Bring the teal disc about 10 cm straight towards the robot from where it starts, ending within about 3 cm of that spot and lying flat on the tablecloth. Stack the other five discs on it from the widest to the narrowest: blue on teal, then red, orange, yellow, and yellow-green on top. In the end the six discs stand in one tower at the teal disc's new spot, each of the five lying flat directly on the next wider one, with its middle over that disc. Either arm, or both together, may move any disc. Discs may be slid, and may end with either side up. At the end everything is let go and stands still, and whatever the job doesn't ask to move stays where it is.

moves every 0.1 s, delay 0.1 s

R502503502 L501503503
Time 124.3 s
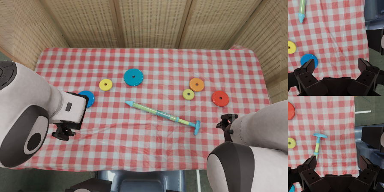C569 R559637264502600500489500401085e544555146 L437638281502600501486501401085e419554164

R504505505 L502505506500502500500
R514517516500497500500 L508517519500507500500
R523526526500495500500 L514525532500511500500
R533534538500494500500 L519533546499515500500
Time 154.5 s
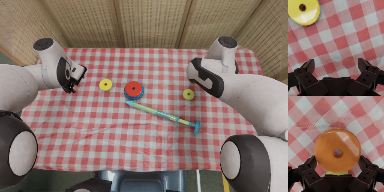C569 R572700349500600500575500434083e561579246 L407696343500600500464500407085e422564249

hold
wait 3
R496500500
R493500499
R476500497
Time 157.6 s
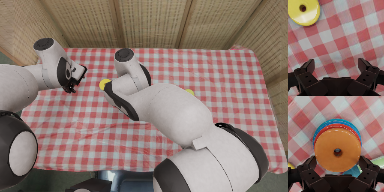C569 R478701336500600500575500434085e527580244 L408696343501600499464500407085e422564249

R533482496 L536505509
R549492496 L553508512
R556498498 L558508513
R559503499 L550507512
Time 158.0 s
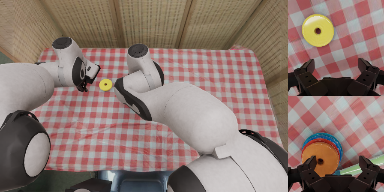C569 R498695335501600500575499434085e535572240 L429699347501600499464500407085e428567252

R558501499 L540506511
R556499499 L520503506
R557499499 L510501503
R558500499 L501500501
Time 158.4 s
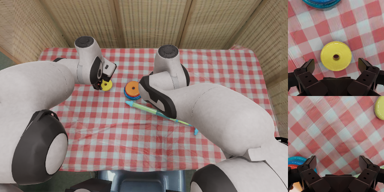C569 R520695335501600500575499434085e543569238 L441701350501600499464500407085e433569255

R558500499
R557499500
R556500500
R547506500
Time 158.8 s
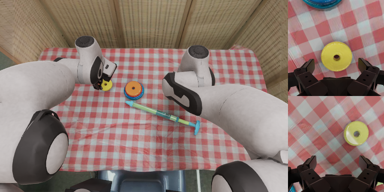C569 R546695335501600500575499434085e551568237 L441701350500600499464500407085e433569255

R539512500
R520517501
R510517501
R500508501
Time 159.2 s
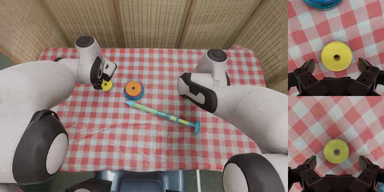C569 R560701334501600500575499434085e556569238 L441701350500600499464500407085e433569255

hold
R501498501
hold
hold
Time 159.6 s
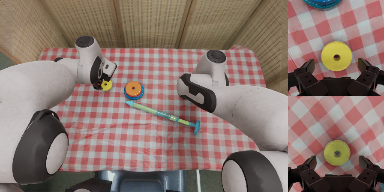C569 R560702335501600500575500434085e556570239 L441701350500600499464500407085e433570255

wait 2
L500504500
L500508500
L500515500
L500518501
L500517501
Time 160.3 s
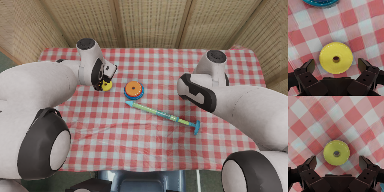C569 R560702335500600500575500434085e556570239 L441705349500600499464499407085e433571257

L500514501
L501508501
L501505501
L501502501501500500471
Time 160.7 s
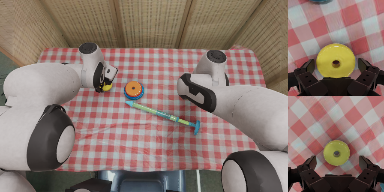C569 R560702335500600500575500434085e556570239 L440711349500600499464499407085e434574259

L501502501501500500471
L501501500500500500475
L500502500500500500483
L500500500500500500483
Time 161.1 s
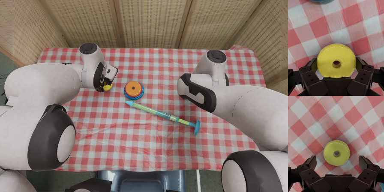C569 R560702335500600500575500434085e556570239 L441711350500600500464500407073e434574259

L500498500500500500483
L500489500
L500479499
L500468499
L500465498
L500472498
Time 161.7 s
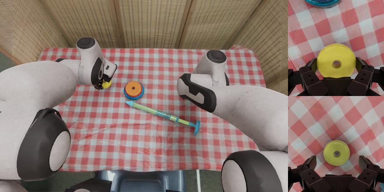C569 R560702335500600500575500434085e556570239 L441701350500600500464500407073e433570255

L500480498
L500493498
L500499499
hold
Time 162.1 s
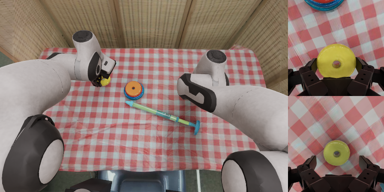C569 R560702335500600500575500434085e556570239 L441694350500600500464500407073e432567252

hold
hold
R499504500 L503499499
R499508500 L507498498
R500515501 L523495494
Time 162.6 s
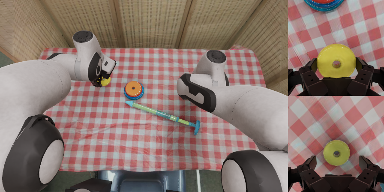C569 R560703335500600499575499434085e556571240 L441694350500600500464500407073e433566251

R500518503 L537492491
R500517502 L554492487
R500514502 L560494485
R501508501 L559501485
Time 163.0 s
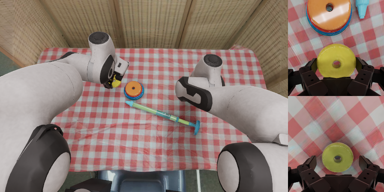C569 R560710335500600499575500434085e556574243 L459692346500600500464500407073e438565249

R501505501 L555505487
R500502500500500500463 L538511492
R500501500500500500463 L525514496
R500501500500500500467 L508511499
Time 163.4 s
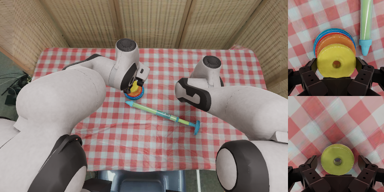C569 R560711335500600499575500434077e557575244 L480695340500600500464499407073e445567249

R500500501500500500476 L502505501
R500499500500500500485
R500497500500500500485
R500488500500500500485
